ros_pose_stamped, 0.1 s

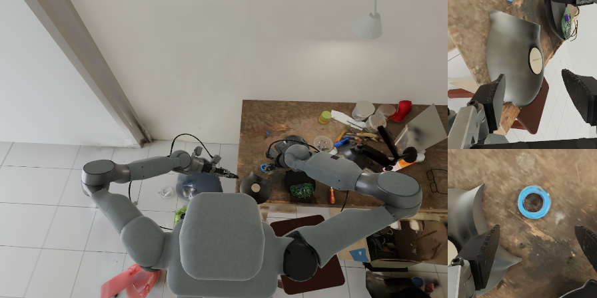R 434 -219 84, 21 17 -96, 64 -77 0, 69. L 366 -38 88, -12 -87 -49, -29 -44 85, 51. Camera -22 -10 1233, 43 3 -90, 4 -100 -1
right_pose: {position: {x: 0.4340, y: -0.2188, z: 0.0844}, orientation: {x: -0.931, y: -0.338, z: -0.127, w: 0.046}}
right_gripper: {position: 0.0693}
left_pose: {position: {x: 0.3659, y: -0.0381, z: 0.0885}, orientation: {x: 0.848, y: -0.156, z: 0.023, w: 0.506}}
left_gripper: {position: 0.0507}

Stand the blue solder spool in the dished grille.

right_pose: {position: {x: 0.4371, y: -0.2169, z: 0.0795}, orientation: {x: -0.931, y: -0.338, z: -0.128, w: 0.047}}
right_gripper: {position: 0.0696}
left_pose: {position: {x: 0.3658, y: -0.0381, z: 0.0885}, orientation: {x: 0.848, y: -0.156, z: 0.024, w: 0.506}}
left_gripper: {position: 0.0520}
